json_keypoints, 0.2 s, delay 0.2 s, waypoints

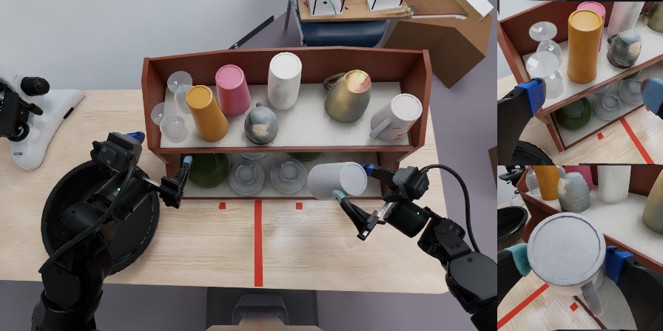R 283 -169 272, 63 74 -24, 72 -67 -18, 70. L 328 173 366, 78 -38 -49, -44 -90 0, 90. Camera 150 -3 850, 28 5 -96, 0 -100 -6
{"right": {"points": [208.1, -258.2, 300.1, 250.8, -139.1, 280.1, 315.7, -199.0, 263.5]}, "left": {"points": [234.1, 219.1, 425.6, 303.7, 123.8, 366.6, 351.9, 222.4, 366.1]}}

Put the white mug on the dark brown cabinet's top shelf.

{"right": {"points": [279.2, -206.2, 374.1, 338.3, -106.0, 335.7, 373.4, -140.2, 331.9]}, "left": {"points": [233.5, 218.0, 425.0, 304.0, 123.0, 366.4, 351.3, 221.9, 365.6]}}
